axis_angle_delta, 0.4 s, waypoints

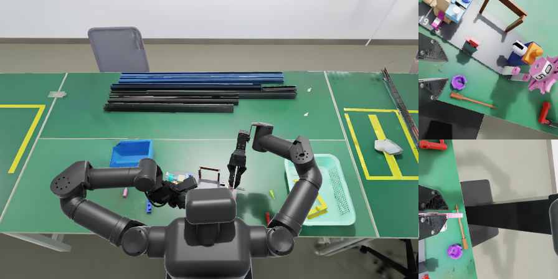R 305 -111 246, -69 13 -71, 20 98 -1, 7. L 224 97 234, 13 -37 -92, -93 -36 1, 26. Camera -161 -12 1384, 54 1 -84, 1 -100 -1

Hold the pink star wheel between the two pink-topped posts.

right position: -0.7 -1.6 -3.3; rotation: 0.17 0.11 0.98 2.8; gripper: 0.0
left position: -0.8 -0.2 -0.4; rotation: 0.55 -0.06 -0.83 1.9; gripper: 2.6
